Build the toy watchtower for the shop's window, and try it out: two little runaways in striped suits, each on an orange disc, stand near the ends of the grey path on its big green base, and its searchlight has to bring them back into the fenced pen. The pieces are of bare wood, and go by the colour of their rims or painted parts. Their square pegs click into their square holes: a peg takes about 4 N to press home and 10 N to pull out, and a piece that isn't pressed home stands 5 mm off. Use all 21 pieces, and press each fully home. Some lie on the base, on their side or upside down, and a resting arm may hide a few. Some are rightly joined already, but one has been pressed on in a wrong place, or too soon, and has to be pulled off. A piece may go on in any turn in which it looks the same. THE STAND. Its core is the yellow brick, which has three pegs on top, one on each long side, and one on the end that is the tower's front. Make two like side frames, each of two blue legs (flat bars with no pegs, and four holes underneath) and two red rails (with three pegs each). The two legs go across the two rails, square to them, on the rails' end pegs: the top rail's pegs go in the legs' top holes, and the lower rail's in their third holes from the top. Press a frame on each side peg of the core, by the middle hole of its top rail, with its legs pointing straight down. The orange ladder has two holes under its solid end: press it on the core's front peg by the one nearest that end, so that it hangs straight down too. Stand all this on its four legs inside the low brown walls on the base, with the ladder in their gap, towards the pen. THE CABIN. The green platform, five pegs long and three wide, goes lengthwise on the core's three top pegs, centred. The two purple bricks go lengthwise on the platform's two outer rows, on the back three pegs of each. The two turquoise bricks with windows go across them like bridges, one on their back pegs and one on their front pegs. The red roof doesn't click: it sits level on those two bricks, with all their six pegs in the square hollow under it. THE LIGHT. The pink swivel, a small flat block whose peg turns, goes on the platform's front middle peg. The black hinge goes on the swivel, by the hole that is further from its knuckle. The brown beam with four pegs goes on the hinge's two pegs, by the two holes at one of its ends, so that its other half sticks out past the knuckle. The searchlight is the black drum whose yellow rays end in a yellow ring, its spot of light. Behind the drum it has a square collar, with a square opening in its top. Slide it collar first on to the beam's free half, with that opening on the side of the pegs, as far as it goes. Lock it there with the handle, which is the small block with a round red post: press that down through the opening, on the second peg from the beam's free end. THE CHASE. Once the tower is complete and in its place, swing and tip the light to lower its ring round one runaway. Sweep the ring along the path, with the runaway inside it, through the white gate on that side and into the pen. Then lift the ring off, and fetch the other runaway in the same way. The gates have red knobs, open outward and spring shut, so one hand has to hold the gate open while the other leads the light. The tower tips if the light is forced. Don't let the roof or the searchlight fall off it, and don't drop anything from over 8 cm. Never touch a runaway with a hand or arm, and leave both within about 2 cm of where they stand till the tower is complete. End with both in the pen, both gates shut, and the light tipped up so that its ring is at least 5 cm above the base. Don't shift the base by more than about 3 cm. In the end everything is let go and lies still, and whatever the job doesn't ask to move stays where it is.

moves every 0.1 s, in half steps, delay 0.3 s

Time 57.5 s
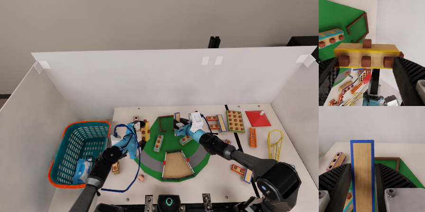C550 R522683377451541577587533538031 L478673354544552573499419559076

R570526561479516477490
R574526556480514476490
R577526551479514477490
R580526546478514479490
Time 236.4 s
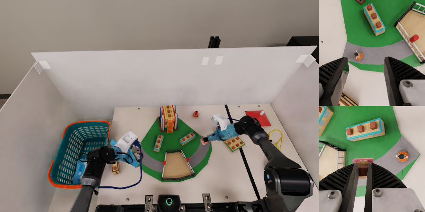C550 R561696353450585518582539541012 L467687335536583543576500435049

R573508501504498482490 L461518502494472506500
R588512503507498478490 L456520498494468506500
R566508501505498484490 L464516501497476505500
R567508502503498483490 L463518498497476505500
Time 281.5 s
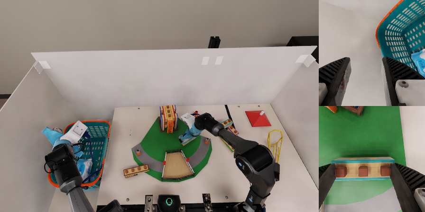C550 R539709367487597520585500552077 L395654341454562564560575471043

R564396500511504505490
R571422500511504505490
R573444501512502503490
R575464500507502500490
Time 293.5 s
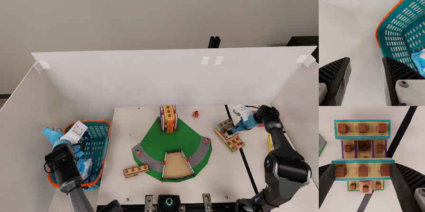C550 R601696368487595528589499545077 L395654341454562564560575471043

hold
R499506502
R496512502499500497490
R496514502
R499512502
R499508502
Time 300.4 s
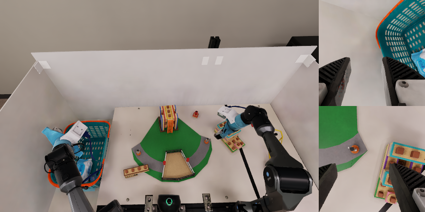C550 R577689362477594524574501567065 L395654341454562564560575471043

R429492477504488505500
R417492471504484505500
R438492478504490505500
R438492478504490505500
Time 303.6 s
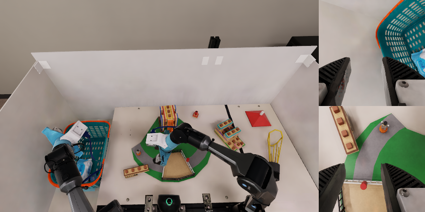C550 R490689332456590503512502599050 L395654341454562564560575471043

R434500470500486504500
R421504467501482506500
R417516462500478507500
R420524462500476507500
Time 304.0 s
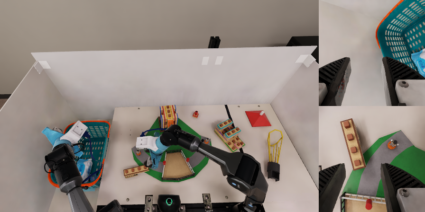C550 R480690329455589500504502600050 L395654341454562564560575471043

R426526468501478506500
R446514478503486507500
R455510481503488507500
R460508484502490508500
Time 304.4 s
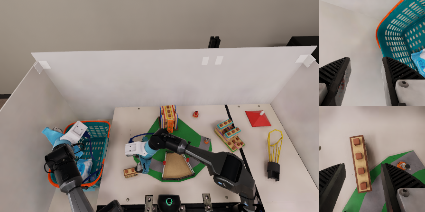C550 R467695324454588494492502600050 L395654341454562564560575471043

R459506486502490508500
R464504487500492507500
R468500487501494506500
R474496488501496506500
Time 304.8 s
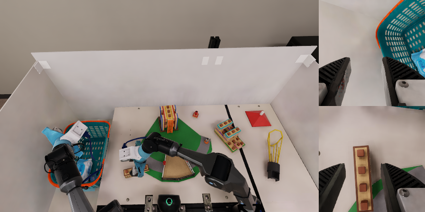C550 R461701322453588491485502599050 L395654341454562564560575471043

R477494488501496506500
R479494489501496506500
R476494490501496506500
R476494490501496506500
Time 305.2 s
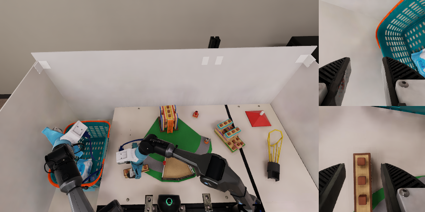C550 R457704321453588489481502598050 L395654341454562564560575471043

R482490491501498506500
R486486491501498506500
R490482494501500506500
R489482495501500506500
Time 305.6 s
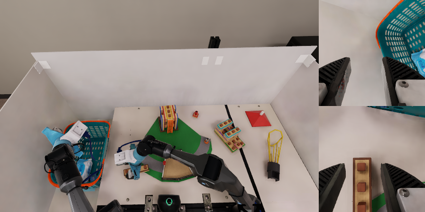C550 R455706320453588489479501598050 L395654341454562564560575471043

R489482495501500506500
R490482494501500506500
R492484495
R495486497
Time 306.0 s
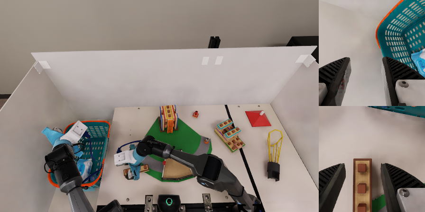C550 R455706320453588488478501598050 L395654341454562564560575471043

R498488499
R499490502
R499494502
hold
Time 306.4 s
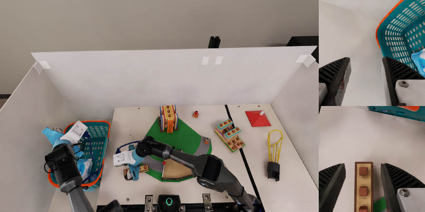C550 R454705319452587489478501597050 L395654341454562564560575471043

hold
R498516499
R497530498500502500500
R498534496
R503540495
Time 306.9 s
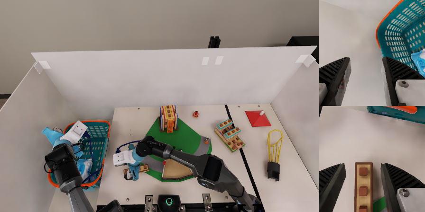C550 R454704319451587489478500598050 L395654341454562564560575471043

R506542494
R505542496
R505542496
R505542496
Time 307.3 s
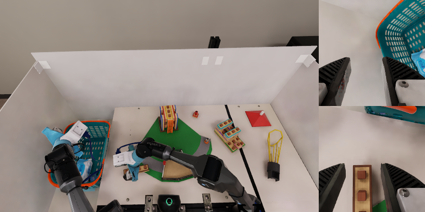C550 R453706319450586490479499598050 L395654341454562564560575471043

R508542495
R508538495
R508536495
R508534495
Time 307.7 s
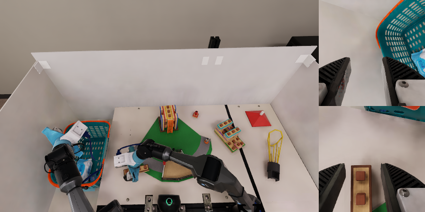C550 R452709319449586490480499598050 L395654341454562564560575471043

R508530495
R508528495496500495500
R508526495496500495500
R508524495
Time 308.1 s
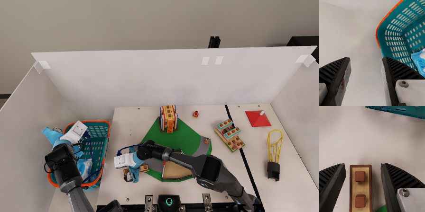C550 R452711319449586490479499598050 L395654341454562564560575471043

R509524496499500494460
R508520498499500494460
R506514499499498497463
R503510499499498497470
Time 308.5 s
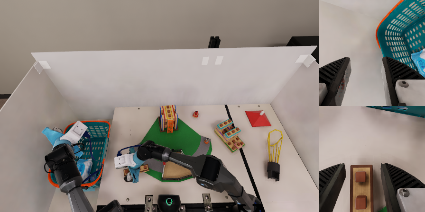C550 R453713319450586489480500598037 L395654341454562564560575471043

R503510499499498497470
R504510500499500497470
R503508499
R503508499
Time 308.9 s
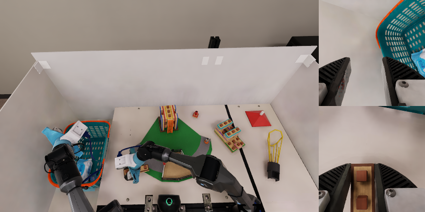C550 R453713319450586489480500598031 L395654341454562564560575471043

R503508499
R503508499
R503508499
R503506499
R503506499
R503506499
R503506499
R503506499
R503506499
R503504499
R503504499
R503504499
R501504498
R501504498
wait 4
R507470500500504500490
R512436503500510500490
R543408510500520500490
R570380520503524502490
R587362524505530508490
R587352534508534514490
R585374534507532516490
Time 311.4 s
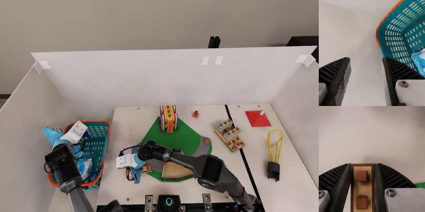C550 R458712318455589490485503599031 L395654341454562564560575471043

R581400529507528516490
R576418526507526516490
R573430527508524514490
R572434529509524515490
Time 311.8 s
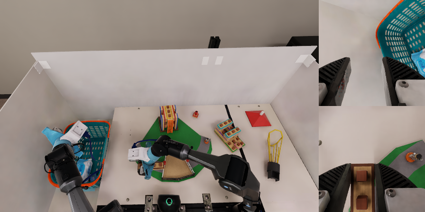C550 R474698321456590498501503600031 L395654341454562564560575471043

R572438531511524516490
R545440526510518518490
R544444528510518518490
R551444527510520518490
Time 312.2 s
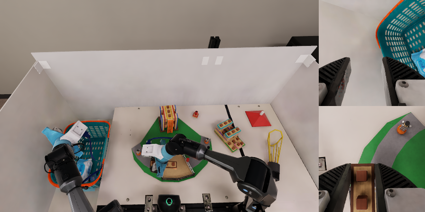C550 R489696323457590502512503599031 L395654341454562564560575471043

R566446527510524518490
R572446529511524516490
R571446530511524516490
R571448530511524516490
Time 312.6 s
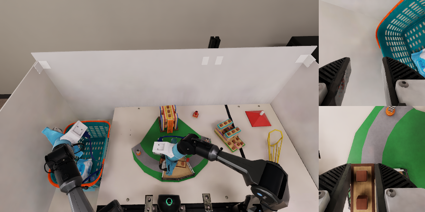C550 R501695325458590507521503598031 L395654341454562564560575471043

R543450525511518516490
R544452523511516516490
R552452526512518515490
R567452528512520515490
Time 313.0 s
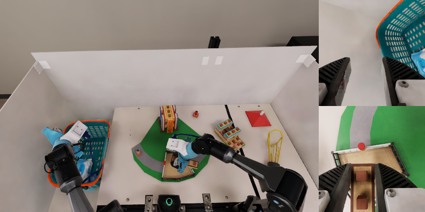C550 R515694328459590512533503594031 L395654341454562564560575471043

R544454523512516515490
R547456520511516512490
R557458519511518512490
R572458521511520512490
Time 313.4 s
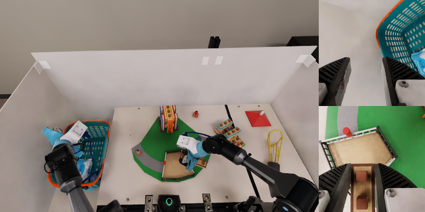C550 R526694331460590516542502591031 L395654341454562564560575471043

R548458518511514512490
R548458518512514510490
R556460521512516510490
R572460524512520510490
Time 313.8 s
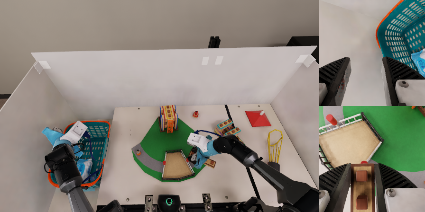C550 R537693333461590520550503586031 L395654341454562564560575471043

R549462519514514509490
R549462519514514509490
R558462520515516507490
R573462522515520507490
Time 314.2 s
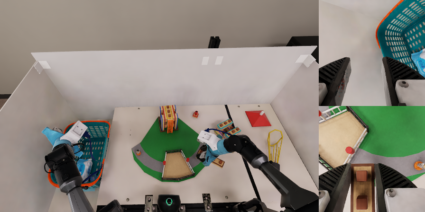C550 R548693335462590523558503582031 L395654341454562564560575471043

R549462519515514507490
R549464519513512506490
R559464523514516504490
R573464527514518504490
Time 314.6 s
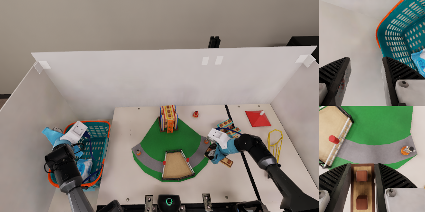C550 R560693337464589527566504575031 L395654341454562564560575471043

R552464523517514503490
R553464524517512503490
R563464528515516502490
R577466532515518502490
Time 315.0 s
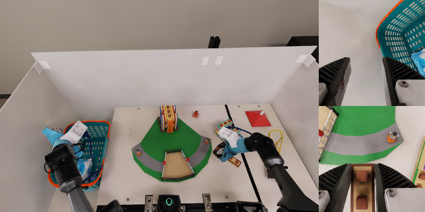C550 R571693338466589530572504569031 L395654341454562564560575471043

R555464530516514501490
R556464531517514499490
R565466532515516498490
R582468535515518498490
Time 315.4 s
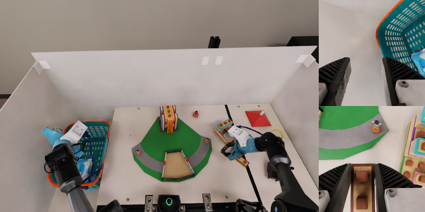C550 R581693339467589532577505564031 L395654341454562564560575471043

R561466531515514498490
R561470531517514496490
R565474532517516496490
R572478531517518496490
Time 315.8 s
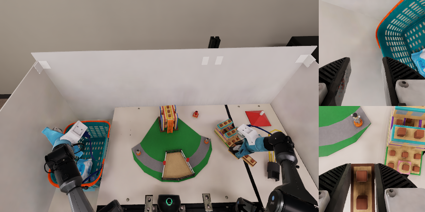C550 R592694342470589535582505557031 L395654341454562564560575471043

R565474532515516495490
R552480530516514493490
R544484532517512492490
R539486529517512492490
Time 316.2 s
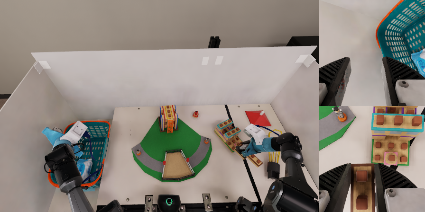C550 R601696343472589536586507551031 L395654341454562564560575471043

R532486525516512493490
R527486521515510495490
R522484521513510494490
R522484521513508494490
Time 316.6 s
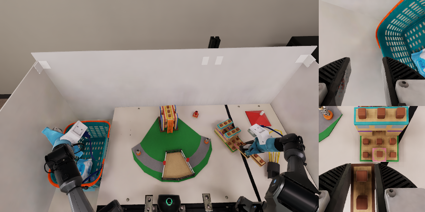C550 R606698344474589539588505547031 L395654341454562564560575471043

R522482521513508494490
R523484519513508494490
R521480520513508494490
R516476520513506494490
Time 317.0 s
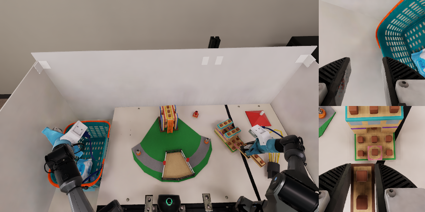C550 R608701345475589539590505544031 L395654341454562564560575471043

R514472518513506494490
R513470517513506494490
R513470517513506494490
R512470519513504494490
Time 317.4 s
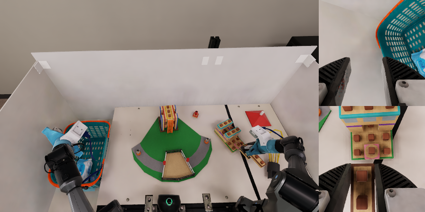C550 R610702345476589540590506543031 L395654341454562564560575471043

R509472515513504494490
R507476511510502495490
R505484508507502497490
R502492504
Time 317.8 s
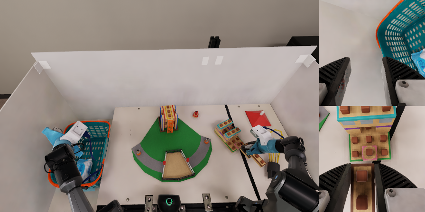C550 R610701346477588542591504541031 L395654341454562564560575471043

hold
hold
R497500517499498497490
R491500530
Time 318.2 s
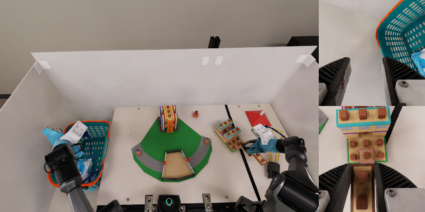C550 R611699347479587545591501541031 L395654341454562564560575471043

R491502530
R488510526
R490514520
R491516518
R494516517
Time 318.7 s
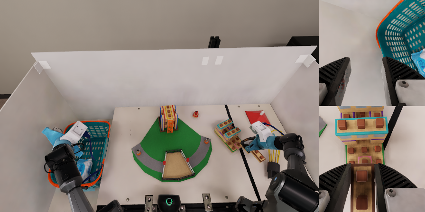C550 R610698351480586547591499541031 L395654341454562564560575471043

R494514517
R493514515
R495516508
R497518505
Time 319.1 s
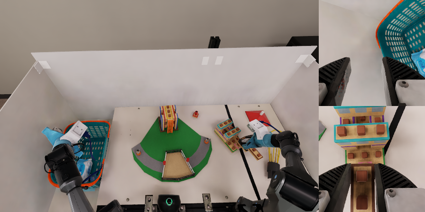C550 R609699354480586546591500541031 L395654341454562564560575471043

R499516502
R497514498
R495512497
R495512497
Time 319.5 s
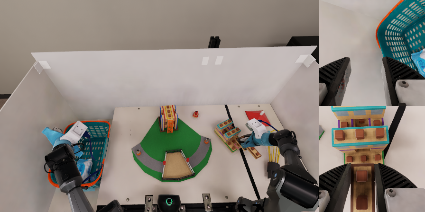C550 R608700356480586546591499541031 L395654341454562564560575471043

R495512497
R495512497
R495512497
R498510496
R499506497
R499504497
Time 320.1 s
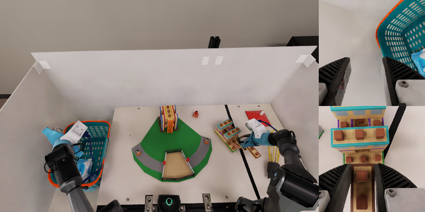C550 R608701356480586546591499541031 L395654341454562564560575471043

hold
hold
hold
R501502498499502502490
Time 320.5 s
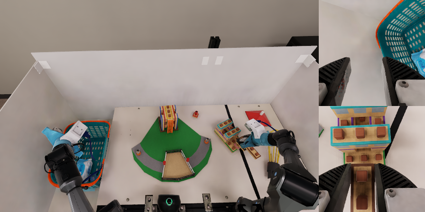C550 R608702356480587545591500541031 L395654341454562564560575471043

hold
hold
hold
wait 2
R499502497
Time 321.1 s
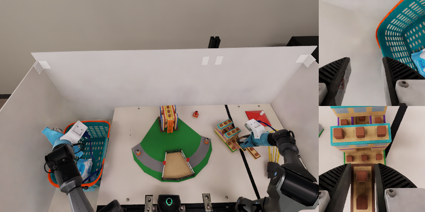C550 R608702356480587545591500541031 L395654341454562564560575471043

R498506496
R499508497
R501508498
R502504501
R503504499
R498504499
R496504500503502502490
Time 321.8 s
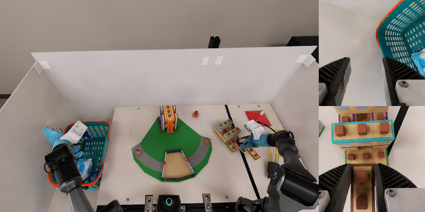C550 R607703355479587544591501541031 L395654341454562564560575471043

R502504497500502500490
R509504494499502497490
R504510498
R498516499500500500490
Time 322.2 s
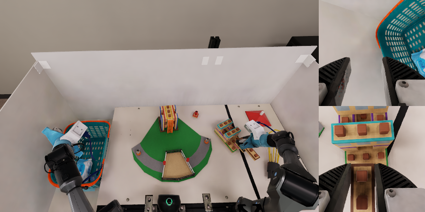C550 R607703355479587545591501540031 L395654341454562564560575471043

R497532489496498502490
R499548476493498507490
R496556469486498510490
R496564462480496513490
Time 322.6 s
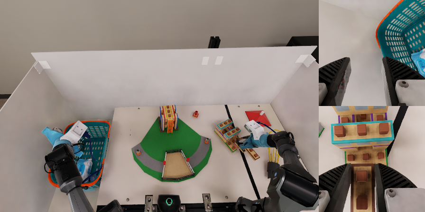C550 R607703355480587546592501540031 L395654341454562564560575471043

R487564468475496506490
R480556476473496497490
R482542472483496494490
R481540467488496497490
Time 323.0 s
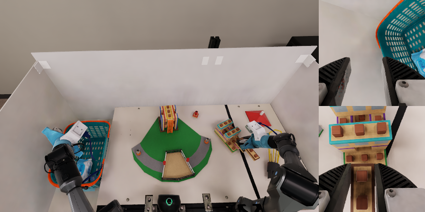C550 R608705355478586547592503539031 L395654341454562564560575471043

R493518484497496501490
R507494504503498502490
R505498503
hold
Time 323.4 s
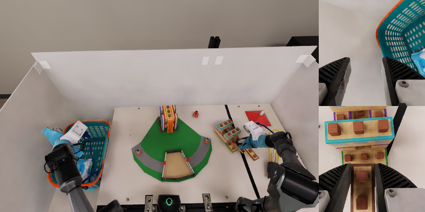C550 R608706355481587545592500539031 L395654341454562564560575471043

hold
hold
hold
hold
